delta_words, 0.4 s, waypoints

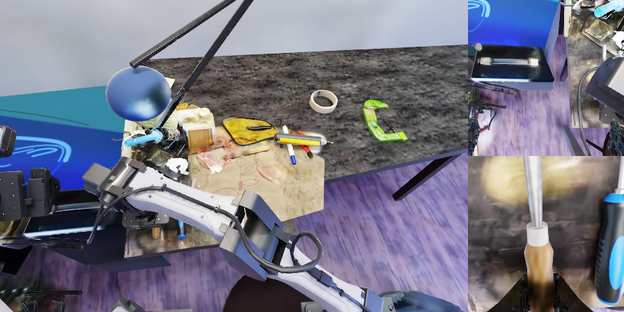R -199 662 230, -2 100 8, 100 1 7, 18. L -343 397 192, -9 82 57, 99 4 10, 94. Camera 709, 0 84 54, 100 0 0

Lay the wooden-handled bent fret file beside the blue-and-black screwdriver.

R left 7 down 17 near 8 tipnear 2 ccw 3 close 6 L right 0
